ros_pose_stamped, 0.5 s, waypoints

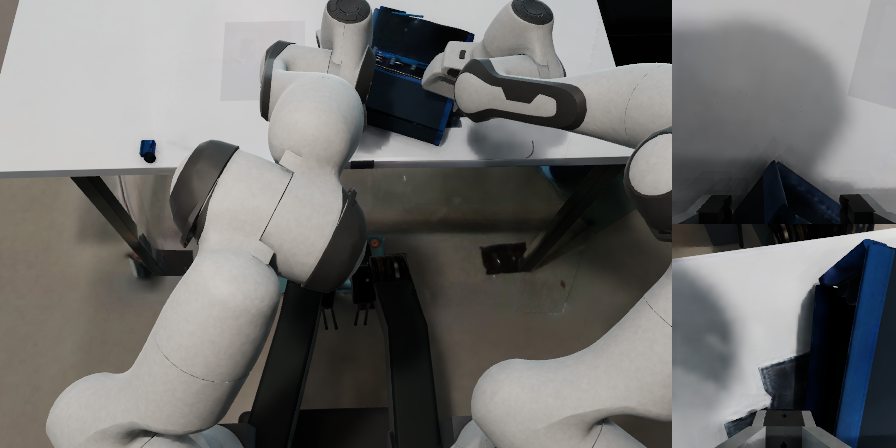R 658 -249 25, 4 20 -98, 27 94 20, 0. L 677 -6 30, 10 2 -100, 96 25 10, 59. Camera -18 29 986, 40 -1 -91, -3 -100 0
right_pose: {position: {x: 0.6575, y: -0.2492, z: 0.0248}, orientation: {x: 0.140, y: 0.985, z: 0.100, w: 0.006}}
right_gripper: {position: 0.0000}
left_pose: {position: {x: 0.6773, y: -0.0061, z: 0.0299}, orientation: {x: 0.610, y: 0.791, z: 0.039, w: 0.031}}
left_gripper: {position: 0.0595}

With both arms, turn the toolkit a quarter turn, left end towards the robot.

right_pose: {position: {x: 0.7023, y: -0.2698, z: 0.0255}, orientation: {x: 0.029, y: 0.994, z: 0.107, w: 0.011}}
left_pose: {position: {x: 0.6519, y: -0.0669, z: 0.0344}, orientation: {x: 0.527, y: 0.849, z: 0.022, w: 0.034}}
left_gripper: {position: 0.0604}
